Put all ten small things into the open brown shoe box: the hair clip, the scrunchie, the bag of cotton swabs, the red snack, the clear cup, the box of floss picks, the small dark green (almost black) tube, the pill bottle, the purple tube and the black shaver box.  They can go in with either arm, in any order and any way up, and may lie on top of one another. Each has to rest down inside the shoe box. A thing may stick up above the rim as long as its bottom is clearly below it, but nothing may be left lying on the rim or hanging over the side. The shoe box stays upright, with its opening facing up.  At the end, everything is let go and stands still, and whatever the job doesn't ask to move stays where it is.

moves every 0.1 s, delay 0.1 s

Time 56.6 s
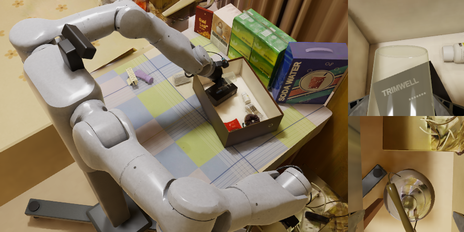C555 R577758334514598511560500420073e506655300 L556778485557576531529516406052e465672458

L496509497
L499503500
hold
hold
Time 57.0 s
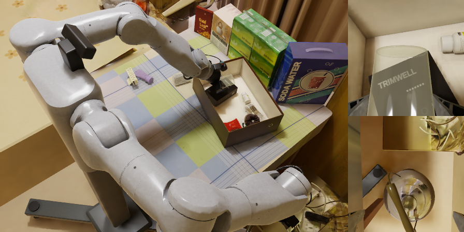C555 R577758334514598511560500420073e506655300 L555780485556577531528517406052e467672454

hold
hold
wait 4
L500499499500500500514
L500498499500500500512
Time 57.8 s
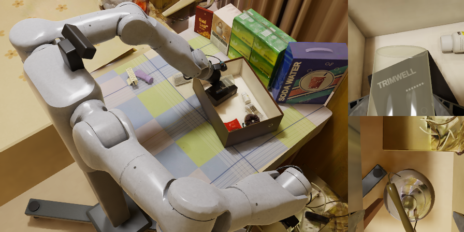C555 R577758334514598511560500420073e506655300 L555780484556577530528517405053e467671454

L499489500500500500510
L500479501e493482515
L494467503500499500500e489469521
L487462505497498500500
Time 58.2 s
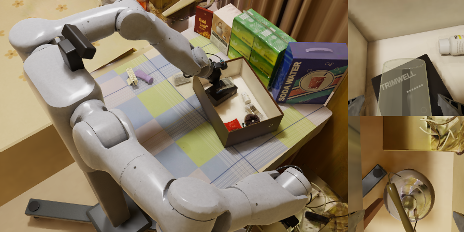C555 R577758334514598511560500420073e506655300 L554774484556577531528517406063e465665457

L477464508497498502500
L468469511497498504500
L452479514495497508500
L442485518494496510500e468466529
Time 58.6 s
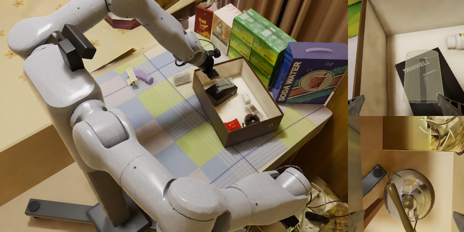C555 R577758334514598511560500420073e506655300 L541763487550582527529514405063e458650465

L435490521493495510500e463472532
L435492519492494509500
L444499517495495508500
L454505515497497506500
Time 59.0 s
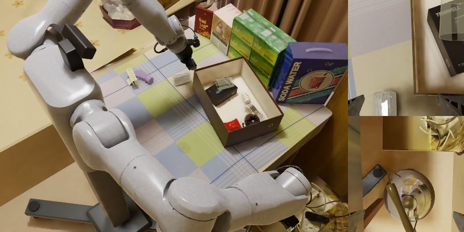C555 R577758334514598511560500420073e506655300 L515761496536591523535510407063e447641474

L467516509497499504500e487504515
L476523508499499503500e492513515
L486526502
L494525499
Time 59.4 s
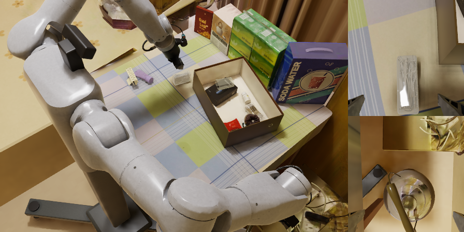C555 R577758334514598511560500420073e506655300 L505769499532592521535510407063e443642478

L498514500
L499505500
hold
hold
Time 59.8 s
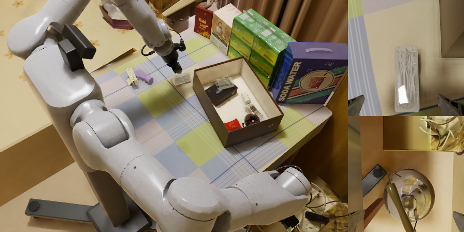C555 R577758334514598511560500420073e506655300 L505772499531593521535509407063e445647479

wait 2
L504508499500499500500
L508517499
L509525499
L509527501499499500500
L507522502
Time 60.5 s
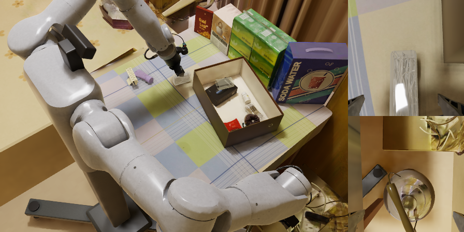C555 R577758334514598511560500420073e506655300 L508780499531592522536509407063e447653479

L505517502
L504514502
L504514501
L502508500
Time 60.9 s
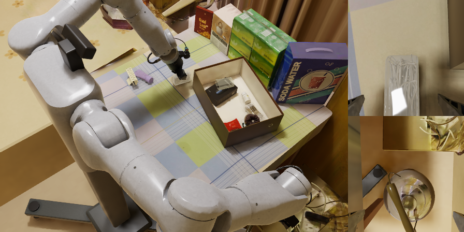C555 R577758334514598511560500420073e506655300 L510786501531592522537509408063e450659479

L501503499
hold
hold
hold
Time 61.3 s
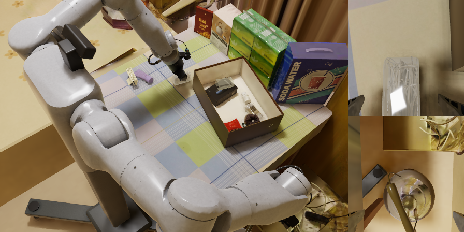C555 R577758334514598511560500420073e506655300 L511787500531593521537509408063e450660479

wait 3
L500500500500500500460
L500500500500500500460
L500500500500500500460
L500500500500500500470
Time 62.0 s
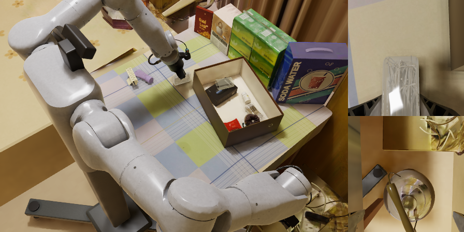C555 R577758334514598511560500420073e506655300 L511787500531593521537509408029e450660479

L500500500500500500471
L500500500500500500471
L500500500500500500471
L497491498
L493481495
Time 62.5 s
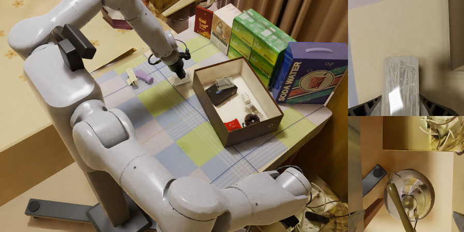C555 R577758334514598511560500420073e506655300 L510787500531593521537509407029e449657479

L489462493
L485450491
L489444489501503499490
L492444487500506500490
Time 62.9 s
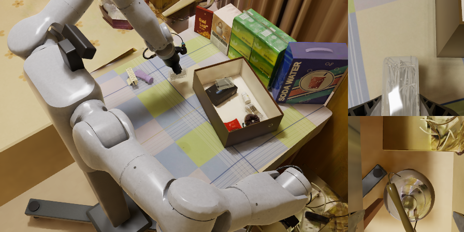C555 R577758334514598511560500420073e506655300 L505770495531593520535509407029e444644478

L506451485500509500490
L518458485500510500490
L535469481500513500490e502492492
L549476480501516499490e511503492
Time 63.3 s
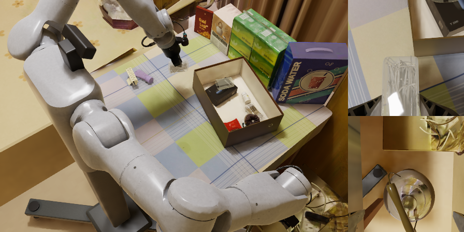C555 R577758334514598511560500420073e506655300 L510754488532594515520509402029e442634474

L560483477500518498490
L563487475500519499490
L560494478500517499490
L555500480500515498490
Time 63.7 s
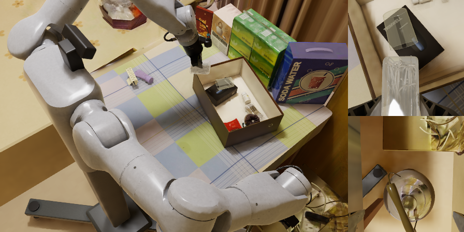C555 R577758334514598511560500420073e506655300 L534748478536593505493508401029e450640469

L542514485501511499490
L533524488501509499490
L519540492500506499490e518541495
L511550496500503499490
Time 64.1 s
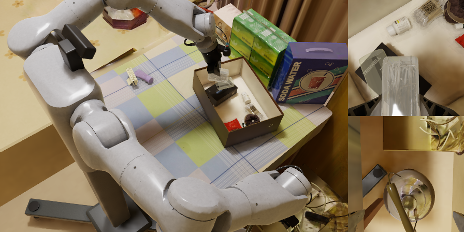C555 R577758334514598511560500420073e506655300 L548756473538592501480510403029e459653464

L503549498
L500542498
L499527501
L499518500
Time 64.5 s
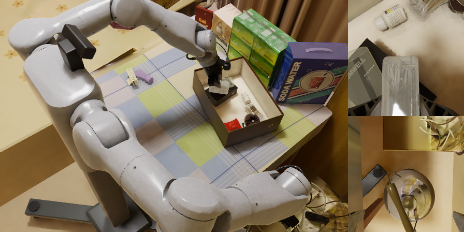C555 R577758334514598511560500420073e506655300 L549773472538593500479509403029e463666463

L501507501
L500503501
hold
hold
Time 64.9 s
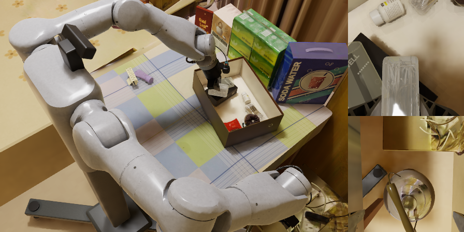C555 R577758334514598511560500420073e506655300 L549775473538592501479509403029e463668463

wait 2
R496501507500499500476 L500499500500500500514
R491502513500498500476 L500498500500500500511
R483503527500495501486 L499490501500500500509
R477504536500492501500e506487511 L498482501
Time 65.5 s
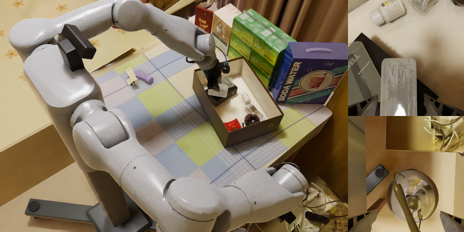C555 R574759339513599510562500422050e507655301 L549774473538593500479509403039e462666464

R469505549501489501500e510484515 L489474506
R463508549498486501500 L479471509e489459507
R460508555500483502500 L461475517500500501500e481455512
R460509556502482503500e516494522 L448481524501500503500
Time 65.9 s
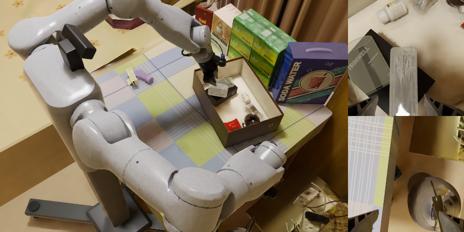C555 R561760361510598514576502435050e511652306 L541765475538592500478509403039e457654467

R460510555502481502500e520489531 L438489529501499503500
R459510553500480502500 L436492528501499502500
R459510554501479501500 L433495527501499503500
R460510554501478501500 L434495527501499503500e459478523
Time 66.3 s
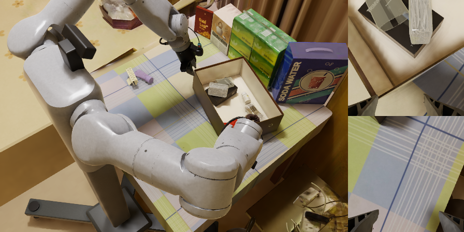C555 R547763385504598521590505457050e518650318 L515762487534594502478510403039e445641475

R459510554502477501500 L435494527501499503500e457481522
R459510555503477500500e517504544 L435494526500498503500
R459510555503477500500e515508544 L436494526500499503500
R459510556504477500500 L435495527500499503500
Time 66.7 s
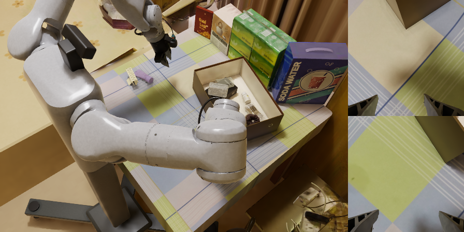C555 R532765407497597526599506487050e524650335 L489760498530595503477510403039e429633482

R460510556504477499500 L435495527501498503500
R460509555504477499500 L435495526501498503500e453490509
R460509556505477499500 L436495525501499503500e452493508
R460509557506477498500e500517549 L436495525
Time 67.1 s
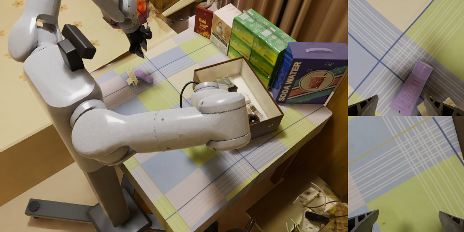C555 R517768430490595531598504519050e527653354 L462759509525597505477511403039e414629484

R460509557506478498500e497520547 L437495526500498502500
R459509557506480498500 L435495527501498503500
R459509557507481498500 L437495527
R458508558507481498500 L436495528501498502500e464499498
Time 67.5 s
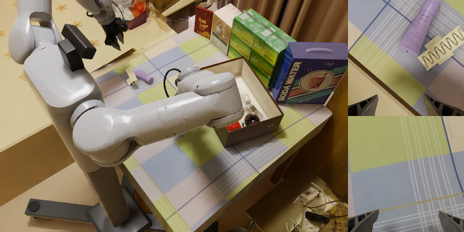C555 R502771454484592536588497547050e525659374 L437758520522597505476511403039e400627485

R459508557506482497500 L443495525501498502500e468501499
R458508558506483497500 L453496522
R458508557506485498500e474526544 L467497515
R459508557505486498500e470528541 L477498510
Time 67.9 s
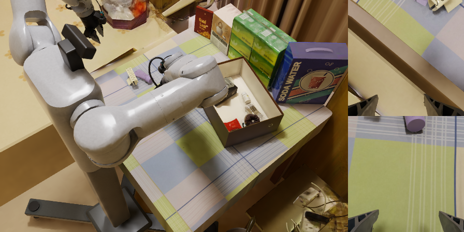C555 R488773477479589540575488565050e516666392 L417756528520598506478511403039e392627484

R464508548504490499500 L491498505
R468506541504492499500 L497499502
R477505527502495499500
R484503518501497499500
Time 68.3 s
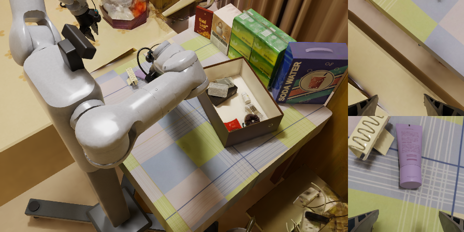C555 R477775493476588542567484573050e507674403 L414756529520598507478511403039e390627484

R492502508
R497501503
hold
hold
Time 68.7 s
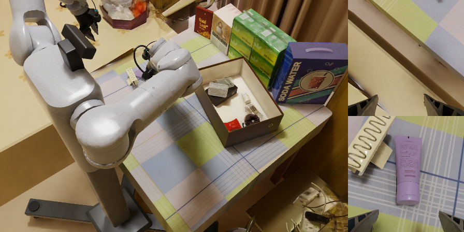C555 R476776495476588542566483573050e504676406 L414756529521598507478511403039e390627484

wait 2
R496508504
R493516509
R488526512500501501500
R486531514
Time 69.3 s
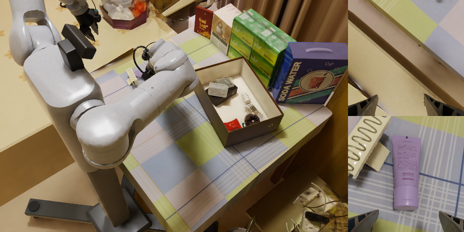C555 R474781499477588542566483573050e500680408 L414756529521598507478511403039e390627484

R488526511
R490519508
R494514506e488521501
R495512505e490520499
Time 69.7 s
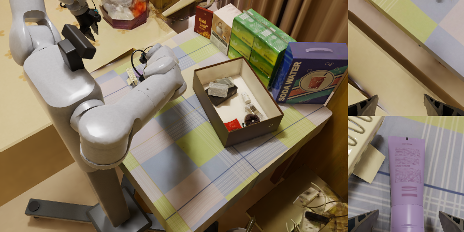C555 R471789502477588542566482573050e492690411 L414756529521598507478511403039e390627484

R494511505
R495512505
R496507503
R497503501
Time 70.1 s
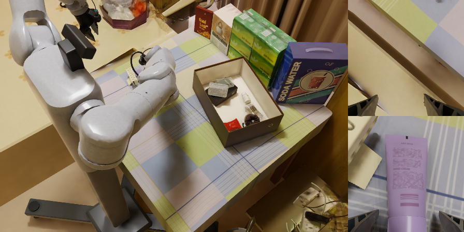C555 R470793504476588542567483573050e489695411 L414756529521598507478511403039e390627484

hold
hold
hold
hold
R500500500500500500460
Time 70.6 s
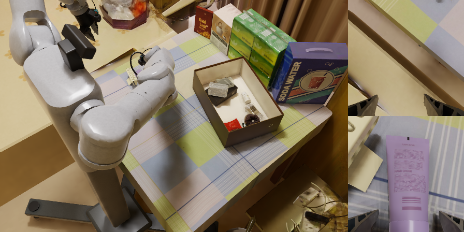C555 R469793504476588542567483573050e488696411 L414756529521598507478511403039e390627484

R500500500500501500460
R500500500500501500464
R500500500500500500474
R501500500500500500474
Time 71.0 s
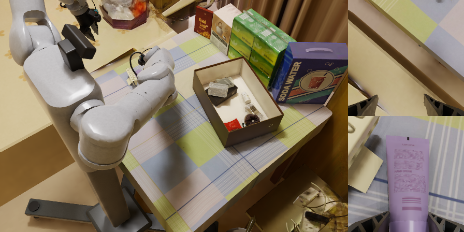C555 R469793504476588542567483572027e489695411 L414756529521598507478511403039e390627484

R501500500500500500474
R503493497
R504487494
R510473489
R515463484
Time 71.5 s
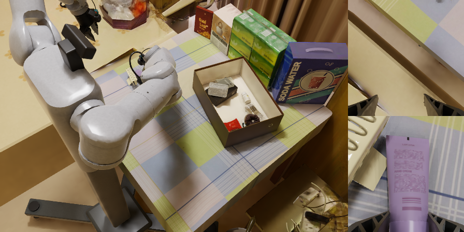C555 R469789501476588541567484573027e495690408 L414756529521598507478511403039e390627484

R525452479499505500490
R533447475498510500490e547463469
R544451475497515501490e543470464
R550458475496518502490
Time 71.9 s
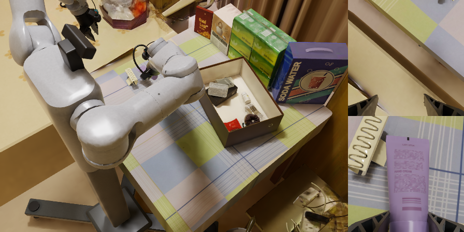C555 R479771491479589541575488565027e510677399 L414756529521598507478511403039e390627484

R559469476496521501490
R562474479496523501490
R565480478496525502490
R565480479496526502490
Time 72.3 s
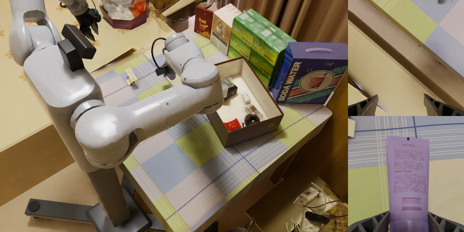C555 R502761481490592539592494538027e521671386 L414756529521598507478511403039e390627484

R565482478497527501490
R564481479498527501490
R563482477498527502490e509488476
R564482478499527501490e507485479
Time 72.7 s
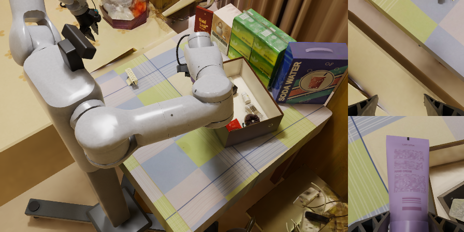C555 R526755472500593536600499501027e526669375 L414756529521598507478511403039e390627484

R567481478500525499490
R564482478501524500490
R556491480501520500490
R548499483501516499490e501494495
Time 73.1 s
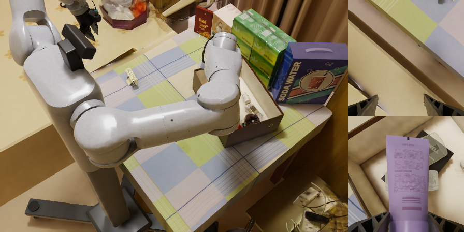C555 R550749464512593534595499469027e528667369 L414756529521598507478511403039e390627484

R535514487501513500490e500499501
R529523489500511499490
R516540494500511500490
R507554496500510500490
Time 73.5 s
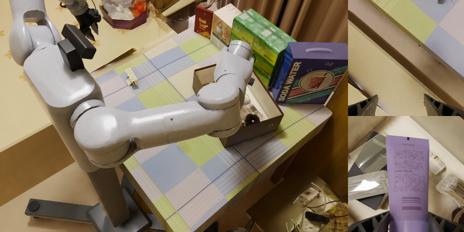C555 R562758460519592533588499452027e527670370 L414756529521598507478511403039e390627484

R499564497500505501490
R497566498
R497558498
R497548499
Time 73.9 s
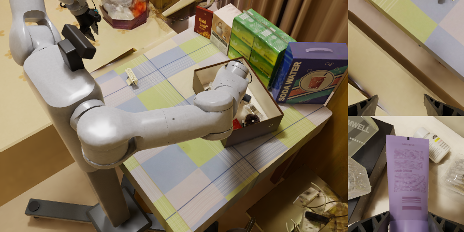C555 R563782459520592533586500448027e525682375 L414756529521598507478511403039e390627484

R498531500
R498521499
R499509500
R500503500
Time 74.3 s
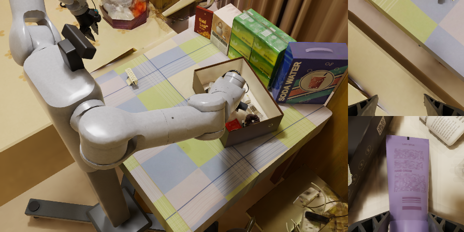C555 R562791459519593533586500448027e522689378 L414756529521598507478511403039e390627484

hold
hold
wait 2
R499500499499500500524
R499499499499500500524
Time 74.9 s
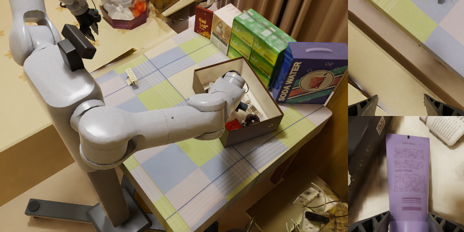C555 R562791459519593532586500448030e522689378 L414756529521598507478511403039e390627484

R500491500500500500519
R500482501
R503463500
R503448501
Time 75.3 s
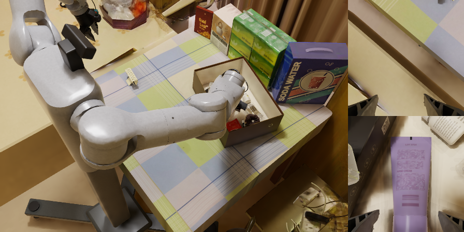C555 R561786459519593531586500449049e524684376 L414756529521598507478511403039e390627484

R502437503501499499500
R499434504501497499500
R488445507501494500500
R480457510501493500500
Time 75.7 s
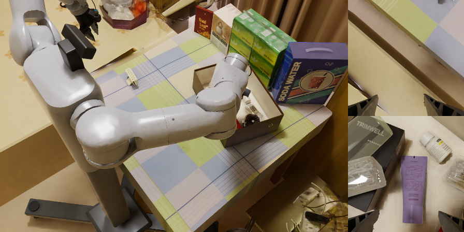C555 R559763460517593532588500452049e527673371 L414756529521598507478511403039e390627484

R464475514500491500500
R455485517500489500500
R441496521500486500500
R436502523500484500500
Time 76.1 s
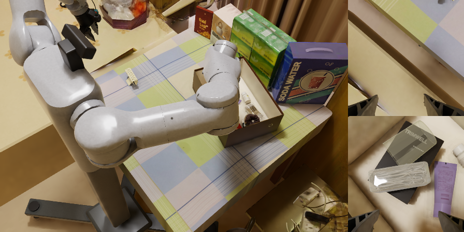C555 R542757466512593534594500466049e527668372 L414756529521598507478511403039e390627484

R431506524500482501500
R431507524501481501500
R430508523501480501500
R430507523502480501500e486500529
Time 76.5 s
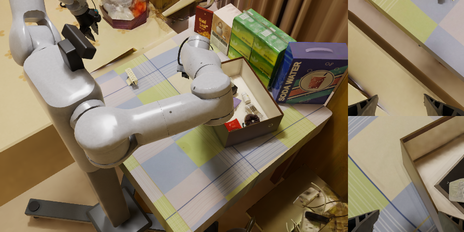C555 R516760475503593536600501491049e523669381 L414756529521598507478511403039e390627484

R431507523502481501500e483500530
R432507522502481500500
R431507523503482500500
R431508522503483500500
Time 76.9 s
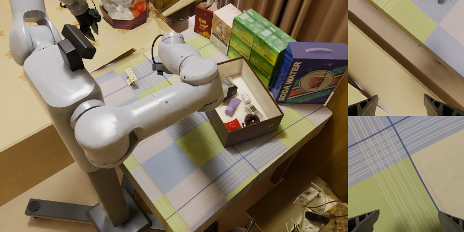C555 R489763484492592539599501517049e516671392 L414756529521598507478511403039e390627484

R430508523503485500500
R431509523503486501500
R439512519503489501500
R449515516502492500500
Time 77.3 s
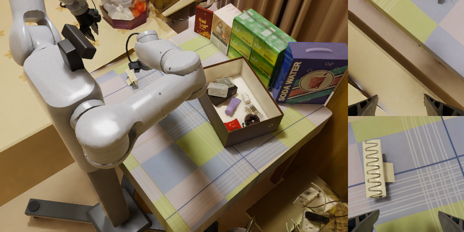C555 R464767493484590540594500535049e507675403 L414756529521598507478511403039e390627484

R468516509501496500500
R482515505
R495510502
R498503501e499508499
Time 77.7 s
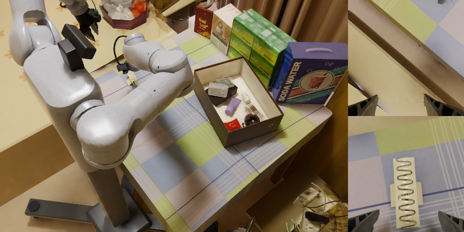C555 R455773496483590540592500538049e500680408 L414756529521598507478511403039e390627484

Re501505498
hold
hold
hold
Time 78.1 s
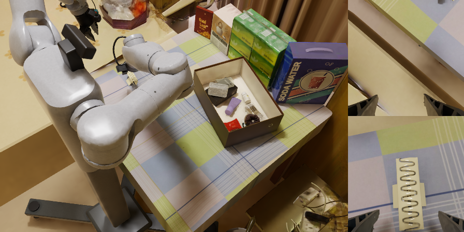C555 R455773496483590541592500539049e500681408 L414756529521598507478511403039e390627484

hold
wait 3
R498510504500497500500
R496519508500494500500
R493525509500494500500
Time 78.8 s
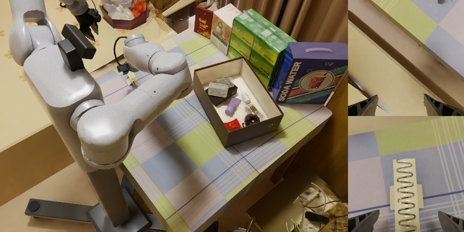C555 R455776497481590540591500542049e498683409 L414756529521598507478511403039e390627484

R491525510500495500500
R492521508e483521504
R493515506e488520501
R492512504
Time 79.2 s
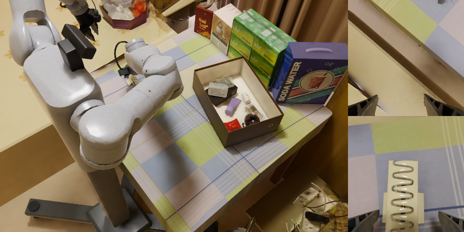C555 R454784501481590539589499546049e491689411 L414756529521598507478511403039e390627484

R494512504
R496507502
R497503500
R498500500
